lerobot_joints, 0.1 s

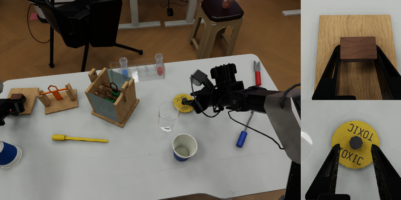R joints 9 122 -72 2 21 -25, 461 -199 61, 53 46 -71, 65 -76 0, 42. L joints 18 143 -94 -10 -20 15, 585 456 29, 83 -10 -56, -12 -99 0, 40. Camera 74 13 688, 54 -9 -84, -16 -99 0
{"right_j1.pos": 8.9, "right_j2.pos": 122.1, "right_j3.pos": -72.1, "right_j4.pos": 2.4, "right_j5.pos": 20.6, "right_j6.pos": -25.1, "right_grip.pos": 44, "left_j1.pos": 18.5, "left_j2.pos": 142.7, "left_j3.pos": -94.3, "left_j4.pos": -9.5, "left_j5.pos": -19.7, "left_j6.pos": 14.9, "left_grip.pos": 42}

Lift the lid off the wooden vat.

{"right_j1.pos": 8.9, "right_j2.pos": 122.1, "right_j3.pos": -72.1, "right_j4.pos": 2.4, "right_j5.pos": 20.6, "right_j6.pos": -25.1, "right_grip.pos": 45, "left_j1.pos": 18.5, "left_j2.pos": 142.7, "left_j3.pos": -94.3, "left_j4.pos": -9.5, "left_j5.pos": -19.7, "left_j6.pos": 14.9, "left_grip.pos": 0}
